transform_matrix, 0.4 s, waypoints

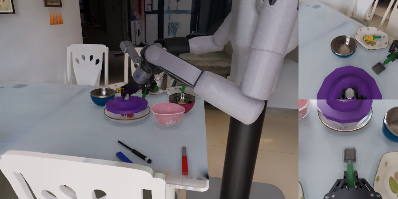R 459 -181 39, 14 66 -74, 98 -21 0, 16. L 489 56 104, 52 -49 -70, -67 -74 1, 20. Camera 218 936 431, 18 -92 -36, -98 -19 0
right matrix: 0.154 0.978 0.141 0.459 0.726 -0.209 0.655 -0.181 0.670 0.001 -0.742 0.039; gripper: 0.016
left matrix: 0.521 -0.674 0.523 0.489 -0.464 -0.739 -0.488 0.056 0.716 0.012 -0.698 0.104; gripper: 0.020

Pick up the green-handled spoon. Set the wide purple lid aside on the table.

right matrix: 0.153 0.978 0.141 0.459 0.725 -0.208 0.656 -0.181 0.671 0.002 -0.741 0.039; gripper: 0.000
left matrix: 0.449 -0.755 0.477 0.547 -0.517 -0.655 -0.550 0.189 0.729 0.000 -0.685 0.106; gripper: 0.000
